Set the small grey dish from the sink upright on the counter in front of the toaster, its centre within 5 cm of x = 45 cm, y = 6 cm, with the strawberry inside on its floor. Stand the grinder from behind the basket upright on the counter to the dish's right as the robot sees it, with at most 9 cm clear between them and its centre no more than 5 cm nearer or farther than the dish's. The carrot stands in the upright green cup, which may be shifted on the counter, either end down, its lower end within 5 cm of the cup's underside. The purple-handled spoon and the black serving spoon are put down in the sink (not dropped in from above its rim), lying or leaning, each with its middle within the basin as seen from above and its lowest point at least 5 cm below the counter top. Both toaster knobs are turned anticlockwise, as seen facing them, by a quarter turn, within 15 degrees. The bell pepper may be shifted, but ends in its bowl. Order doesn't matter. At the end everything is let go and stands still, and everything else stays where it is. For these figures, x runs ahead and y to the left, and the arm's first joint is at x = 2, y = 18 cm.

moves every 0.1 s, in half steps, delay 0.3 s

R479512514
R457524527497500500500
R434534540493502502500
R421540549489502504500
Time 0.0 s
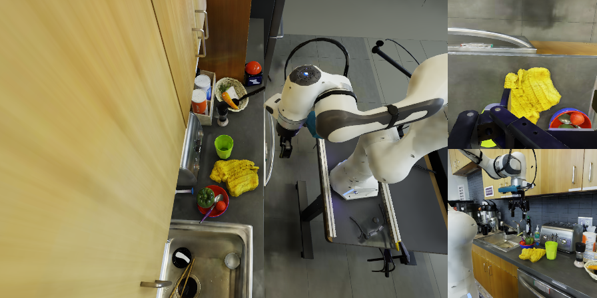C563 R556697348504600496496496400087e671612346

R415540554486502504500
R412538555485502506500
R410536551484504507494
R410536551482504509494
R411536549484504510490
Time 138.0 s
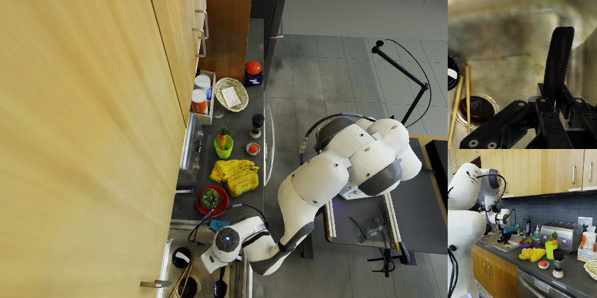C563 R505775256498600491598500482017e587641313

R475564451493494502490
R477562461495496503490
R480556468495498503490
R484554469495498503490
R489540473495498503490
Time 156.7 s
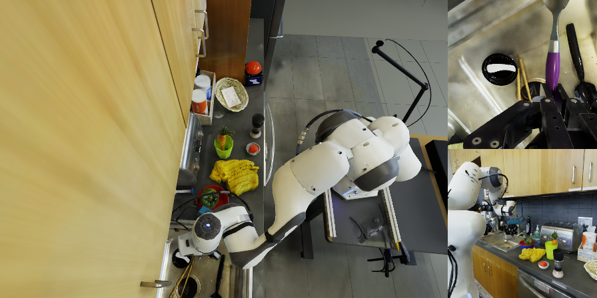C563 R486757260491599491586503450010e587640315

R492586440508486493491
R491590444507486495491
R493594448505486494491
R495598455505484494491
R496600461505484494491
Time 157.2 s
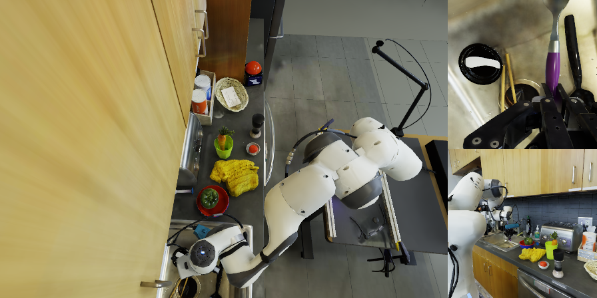C563 R486771250495600496591503458010e582653307

R493572471502486494491
R492568478501486496491
R491560482501488496491
R494556485501488496491
R496544486500490497491
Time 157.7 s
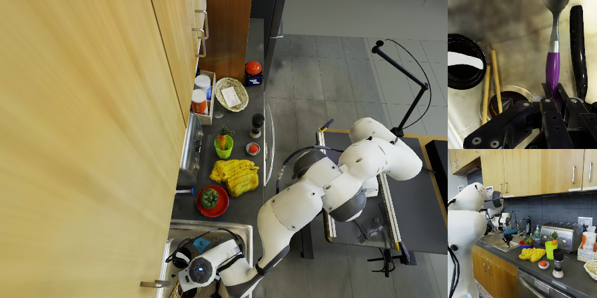C563 R486787245498600500594502465010e578667303

R497540487500492497491
R498536490498494496491
R499532492497494497491
R499530492497496497491
R499528492
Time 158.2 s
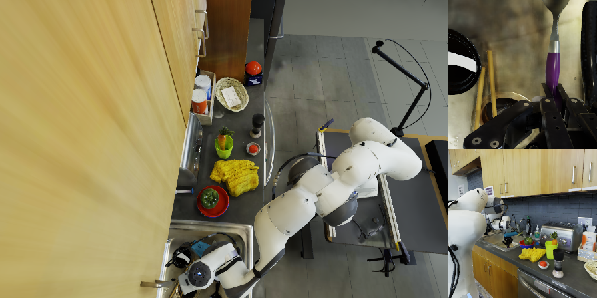C563 R486795244499600501595502468010e577675301

R499526492
R498526493
R498526493
R498520493
R498514493
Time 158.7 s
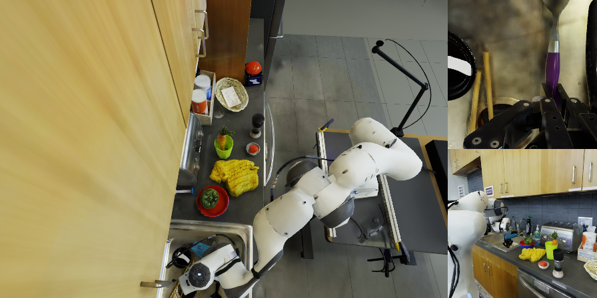C563 R486799244499600502595501469010e576679301

R498508493
R498506493
R498504493
R498506493
R499506494
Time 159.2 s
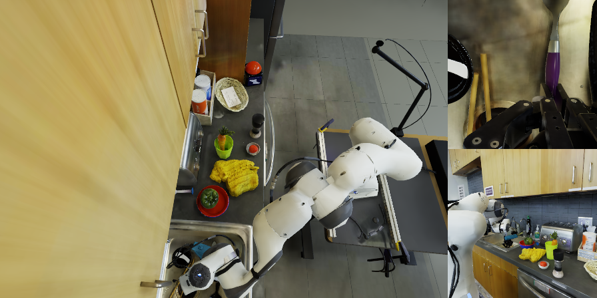C563 R486801244499600502595501469010e576681301

R500506497
hold
hold
hold
hold
